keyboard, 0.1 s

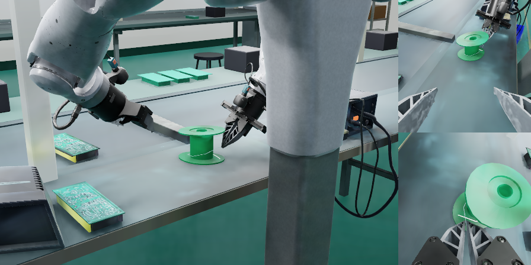R 65 420 1157, -58 78 -24, -68 -29 67, 0. L -137 322 982, 39 67 63, 85 0 -53, 82. Camera 460, 0 32 95, 100 0 0

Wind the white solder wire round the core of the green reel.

R> a2 w2 i1 q3 j2 x1
